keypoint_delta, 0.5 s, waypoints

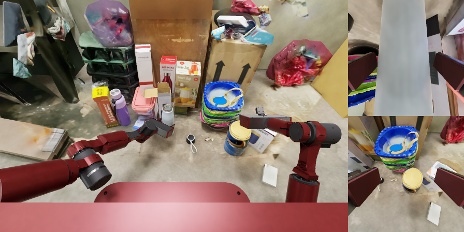R 351 573 480, 0 67 74, 100 -1 1, 86. L -41 833 649, 41 54 73, -87 -1 49, 92. Base. Camera 953, 0 76 65, 100 -1 0

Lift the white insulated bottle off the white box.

R493499494505499500496499499 L504514506495501502503501498 B500500500
